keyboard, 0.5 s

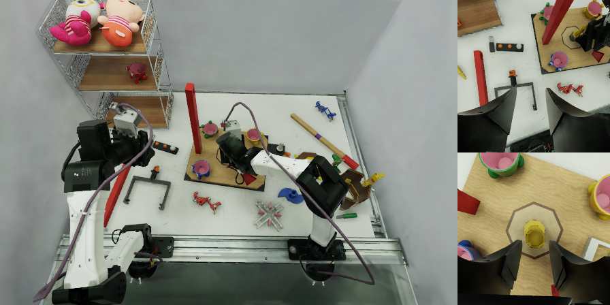R 32 878 518, -16 65 75, 97 -2 22, 41. L -238 660 397, 32 57 76, 94 -11 -32, 45. Camera 953, 2 86 51, 100 -3 0

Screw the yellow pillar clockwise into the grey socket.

R> d12 f5 s4 k1 q35 L> x1
